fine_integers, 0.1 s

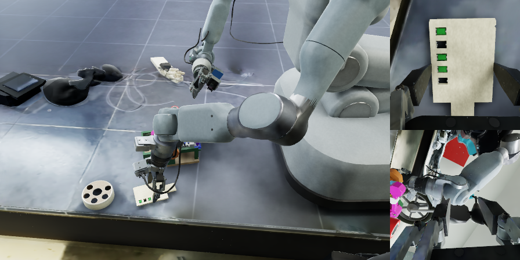R 345 -45 262, 12 99 7, -50 0 87, 40. L 507 192 12, 26 8 -96, 29 -96 0, 79. Camera 368 863 873, -1 -76 -65, -100 2 0
34489,-4543,26243,-3703,18406,19127,4037,50671,19161,1212,-30424,-4594,-4140,7898

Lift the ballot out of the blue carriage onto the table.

34490,-4537,26239,-3698,18425,19111,4002,50598,18988,842,-30460,-4582,-4113,3788
